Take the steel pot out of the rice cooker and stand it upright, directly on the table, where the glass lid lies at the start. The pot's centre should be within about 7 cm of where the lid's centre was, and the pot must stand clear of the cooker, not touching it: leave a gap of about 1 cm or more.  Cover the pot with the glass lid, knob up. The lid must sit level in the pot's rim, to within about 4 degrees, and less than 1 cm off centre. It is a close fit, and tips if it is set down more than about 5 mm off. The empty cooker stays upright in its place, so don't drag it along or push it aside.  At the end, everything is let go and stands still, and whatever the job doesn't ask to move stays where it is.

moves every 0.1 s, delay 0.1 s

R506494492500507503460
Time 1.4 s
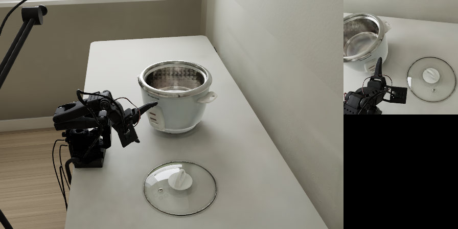C534 R481655444553585501418552476115

R511488484500513506460
R517485479500516505460
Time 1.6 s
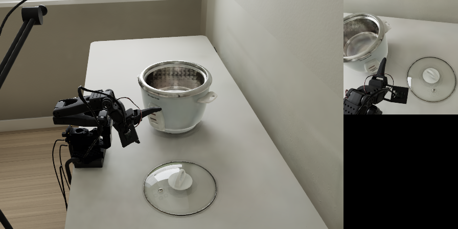C534 R483654442547588497413546483087

R519487478500515506460
R521490477501514506460
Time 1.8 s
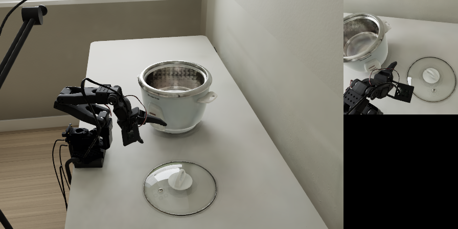C534 R486651437541591492409541493062

R523493476501513506473
R522495476501511506488
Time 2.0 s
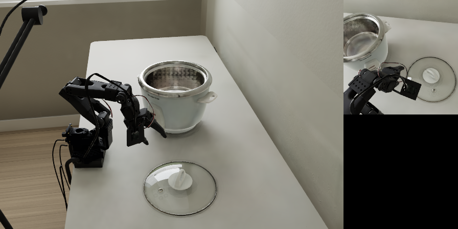C534 R491650433534593490406535502037

R522495475501511506500
R520498475502510506500
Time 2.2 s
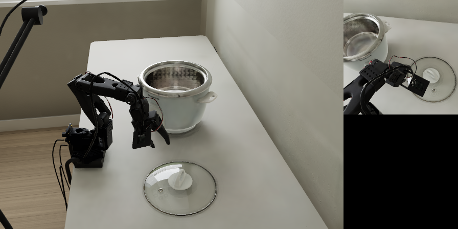C534 R497650426528595488405530511035

R519500475502509507500
R518501477502508506500
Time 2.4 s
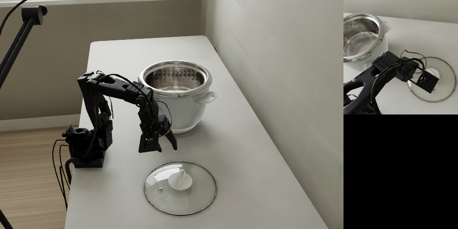C534 R500650423523597488404525515035

R516501480502506504500
R511501484501505504500
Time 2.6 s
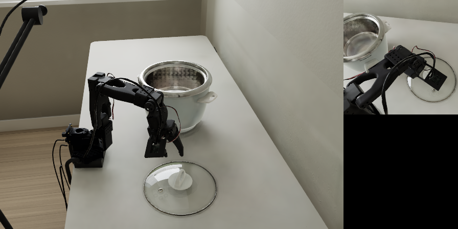C534 R503651419519598489404521520035

R506499490501503502500
R504499492500502501500
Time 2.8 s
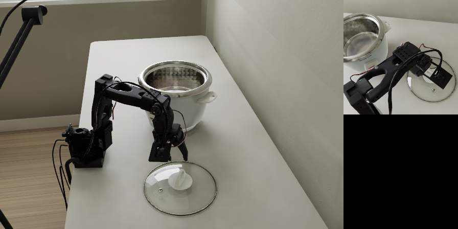C534 R505651417517598489404519521035

R505500491501503502500
R504501491501503502500
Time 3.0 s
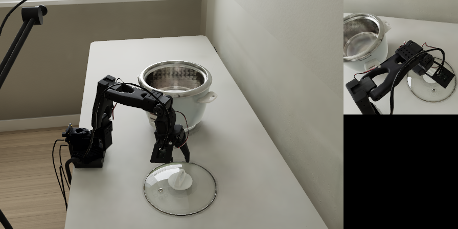C534 R506652415514598490404516523035

R504499491500502501500
R503500492501503502500
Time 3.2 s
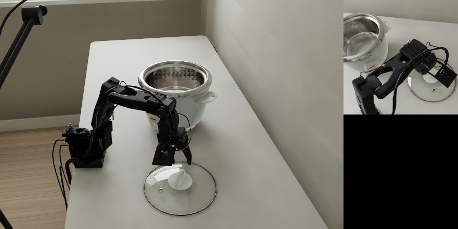C534 R507652414513599490404515524035

R504499492
R503499492500502501500
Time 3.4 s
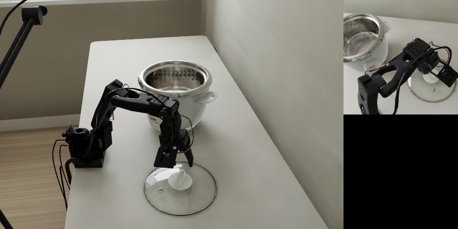C534 R508653413512599491404514525035

R502499493
R501498496
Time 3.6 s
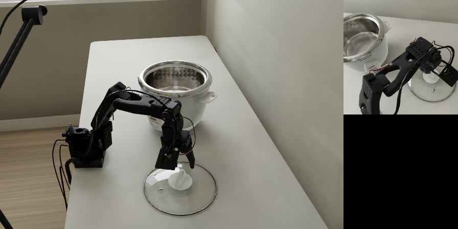C534 R509653412511599491404513526035

R499498498
R499499498
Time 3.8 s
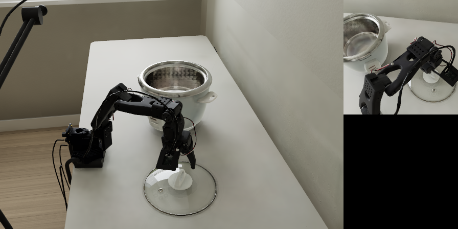C534 R509653412511599491404513526035

R499499498
R499499498
R499499498
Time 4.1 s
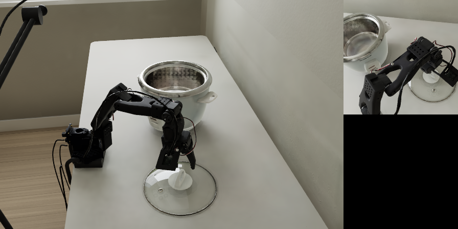C534 R509653412511599491404513527035

hold
hold
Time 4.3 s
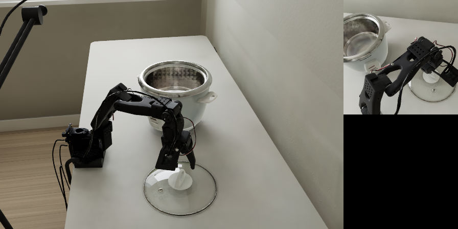C534 R509652411511599491405513527035

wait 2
R500507500
R500514499
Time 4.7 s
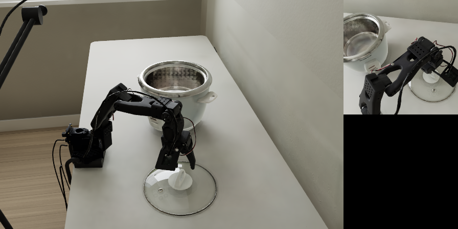C534 R509653411511599491405513527035

R500514499
R501509499
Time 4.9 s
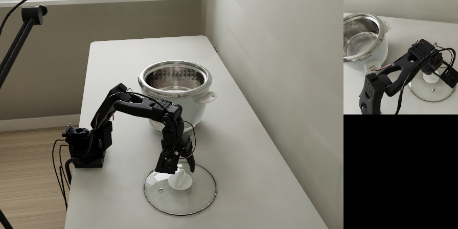C534 R509656411511599491405513527035

R501507499
R501507499
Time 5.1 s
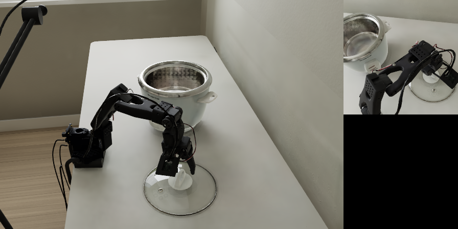C534 R509657411511599491405513527035

R501505500500501501465
R500503500500501501465
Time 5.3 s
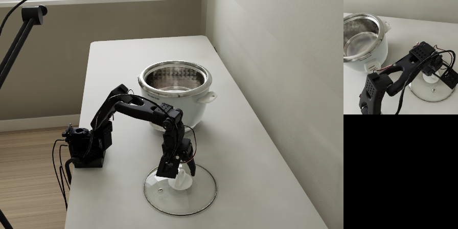C534 R509659411510599491404512527023

R501501500500500500477
R501499500500499499493
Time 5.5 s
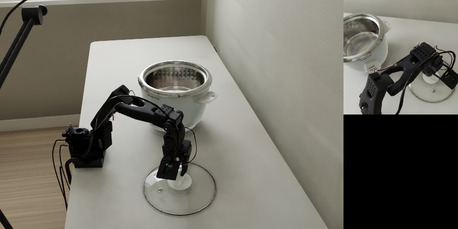C534 R509659411510599491405512527008

R501499500499499499493
R501499500500500499493
R496481500
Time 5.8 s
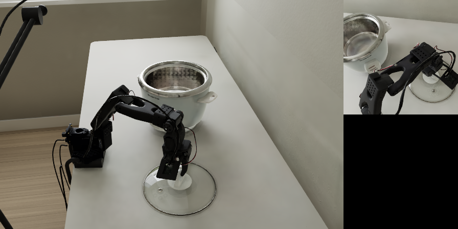C534 R509659411510599491405512527008

R492461499499499500493
R486466488497496498493
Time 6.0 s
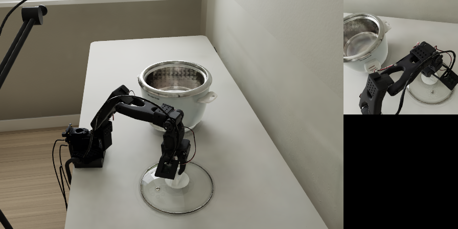C534 R505656412501600495404502528007

R483477478494493494493
R474491478496494498493
